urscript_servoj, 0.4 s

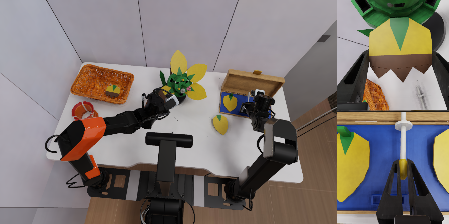R joints -9 102 -42 -23 2 -1, 414 -393 45, 76 -10 -64, -13 -99 1, 9. L joints -55 97 -65 -8 34 33, 336 39 186, 86 -27 -43, -50 -55 -66, 73. Camera -106 -4 889, 46 2 -89, 8 -100 1
servoj([-0.1648, 1.7846, -0.7392, -0.3973, 0.0333, -0.0199]) # right
rq_move(231) # right
servoj([-0.9588, 1.6991, -1.1293, -0.1333, 0.5893, 0.5817]) # left
rq_move(62) # left

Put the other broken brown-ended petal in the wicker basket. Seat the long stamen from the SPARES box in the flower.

servoj([-0.1655, 1.7782, -0.7373, -0.3984, 0.0349, -0.0179]) # right
rq_move(255) # right
servoj([-0.9937, 1.6711, -1.1418, -0.1102, 0.6167, 0.5701]) # left
rq_move(98) # left
